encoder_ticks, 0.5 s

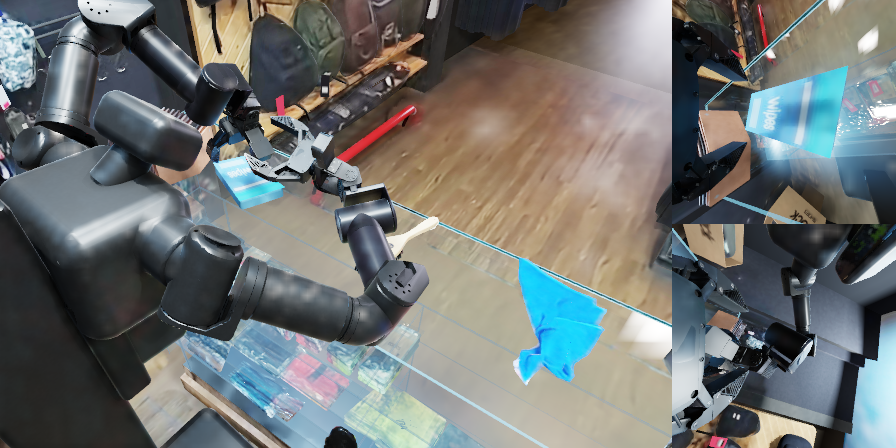R joints 123 -137 -111 -102 -57 -28 48, 357 77 235, -25 94 22, 92 16 37, 103. L joints 46 148 48 -128 27 68 -68, 419 253 64, 10 45 -89, -97 23 0, 103. Camera -227 -675 845, 55 47 -69, 66 -76 0
3444,490,787,888,1394,1731,2595,103,2569,3736,2594,592,2350,2826,1272,103

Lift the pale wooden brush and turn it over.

3293,565,901,1008,1503,1577,2777,103,2568,3736,2594,592,2351,2826,1271,103
